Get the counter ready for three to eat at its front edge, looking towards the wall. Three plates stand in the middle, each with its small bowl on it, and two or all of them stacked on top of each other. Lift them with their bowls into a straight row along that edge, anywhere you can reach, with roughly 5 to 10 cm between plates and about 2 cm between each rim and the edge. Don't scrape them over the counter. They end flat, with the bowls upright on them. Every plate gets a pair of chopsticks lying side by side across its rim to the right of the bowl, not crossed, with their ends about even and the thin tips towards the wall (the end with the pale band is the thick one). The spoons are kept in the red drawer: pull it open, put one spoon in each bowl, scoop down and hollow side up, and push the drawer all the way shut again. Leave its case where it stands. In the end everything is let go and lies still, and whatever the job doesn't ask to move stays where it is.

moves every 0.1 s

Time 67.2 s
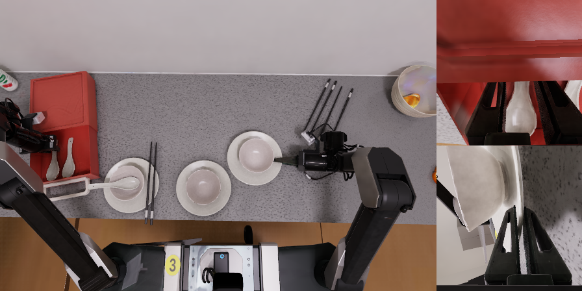C574 R551700295406532511532595501006 L360707305500600501598500518029

R520499474495499502495
R522499471494500502495
R524500469493501503495
R525501467492502503495
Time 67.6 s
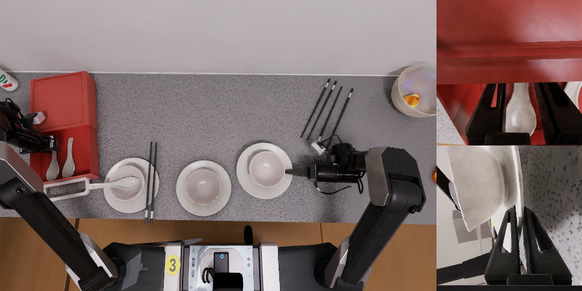C574 R559700285406532508533594505006 L360708305500600501598500518029

R525502466491503502495
R521504470491504500495
R517505473491504499495
R510508480492503495495
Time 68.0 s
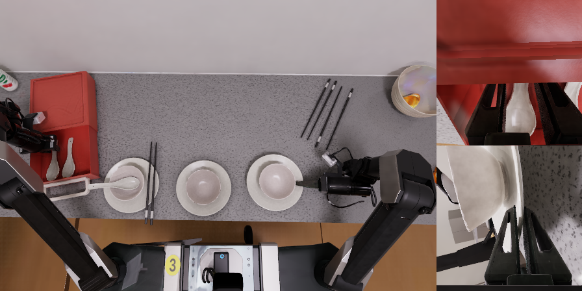C574 R567702276407537508537593502006 L360708305500600501598500518029

R505510485492503492495
R501509491495501491495
R498507492496501493495
R498507492496500495495
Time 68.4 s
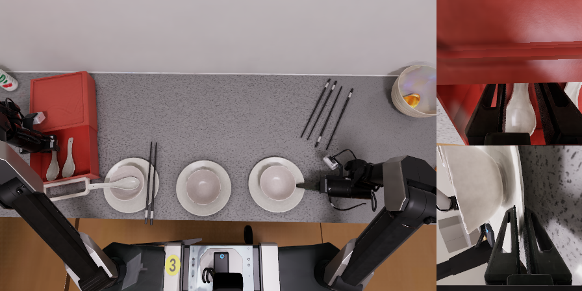C574 R568705276412547511547588499006 L360708305500600501598500518029

R498505491496499498495
R497504491495499500495
R498504491494499500495
R498504490494499500495
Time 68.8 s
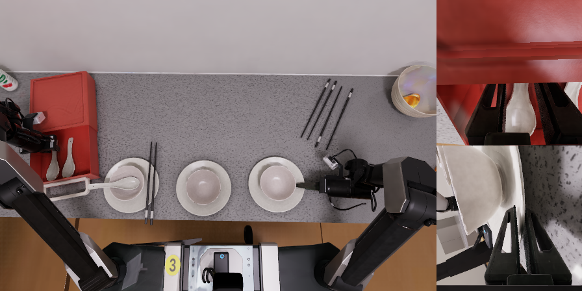C574 R568705276413548511548588499006 L360708305500600501598500518029

R497504490494499500495
R498503492495499500495
R498502494497499500495
R499502496
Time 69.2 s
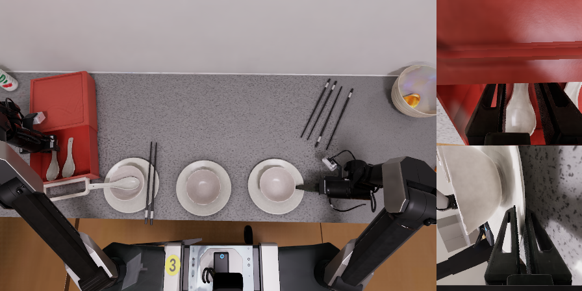C574 R568705274413548509548588497006 L360708305500600501598500518029

R500502497
R500501499
hold
hold
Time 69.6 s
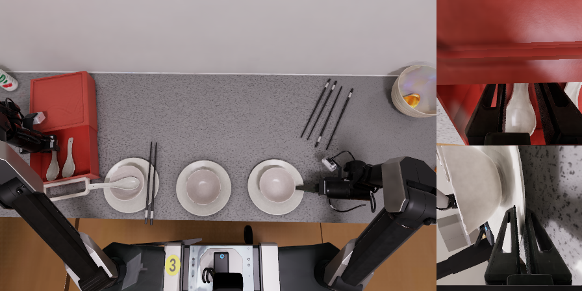C574 R568705274413548508548588497006 L360708305500600501598500518029

R500501499499500500523 L500500500500500500471
R500501499499500500523 L500500500500500500471
R499498501500501501517 L500500500500500500484
R500498503 L500500500500500500487
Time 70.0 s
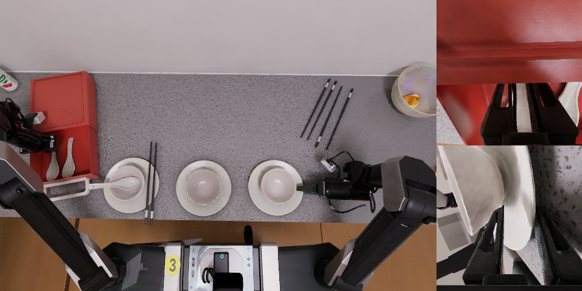C574 R568706273413549507549587495027 L360708305499600501598500518014

R500498502 L500500500500500500487
R500499502 L500500500500500500487
hold
R507496501 L500494499
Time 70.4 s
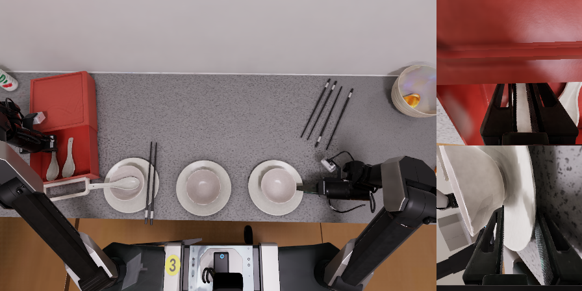C574 R568706273413548507548588496027 L360708305500600501598500518014

R514492500 L500488499
R523484500 L500476498502500501490
R528479500 L499467499504500503490
R525471504502500499500 L499458499506500504490
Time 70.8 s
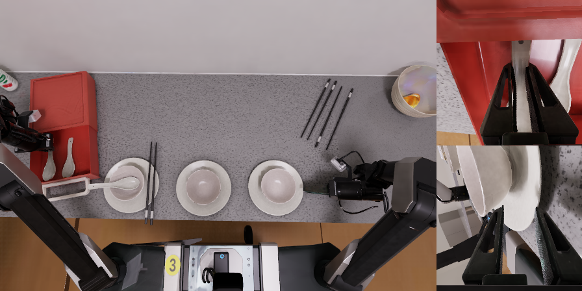C574 R574699272412548505548588497028 L361700304498600503598501518014

R521467506504498497500 L499453500507500505490
R514475514511490492500 L499462499506500504490
R510485520518483489500 L499471499505501503490
R506493526523475487500 L499485498503500501490
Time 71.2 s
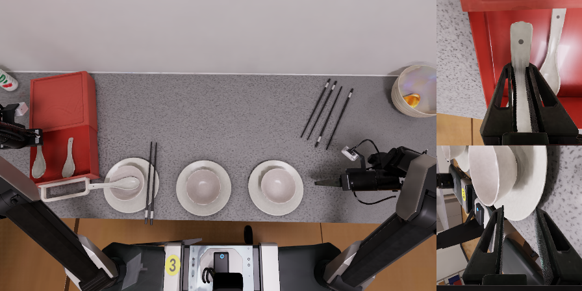C574 R580691277418557500556580521028 L361687305493599510598505517014

R503498527523471486500 L498493498
R502500530524469485500 L498498499
R502501530523469486500 L498499499
R502501530522468486500
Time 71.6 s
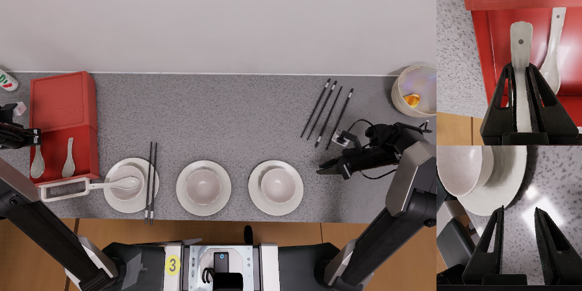C574 R582690288434575491551553568028 L361686305493599511598505517014

R502501530521468486500 L499499499
R501501531521468486500
R501501531520467486500
R501502531519466486500
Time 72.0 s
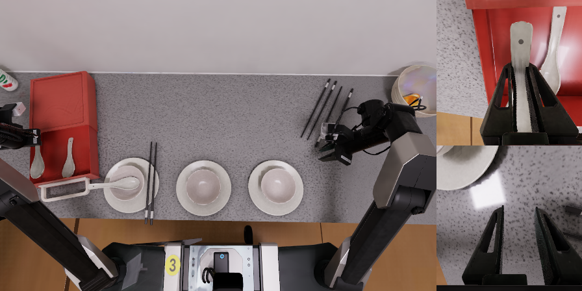C574 R585690300456589491520520596028 L361686305493599511598505517014

R501502532518467486500
R501503532517467485500
R501502532517466485500
R500502532516466484500
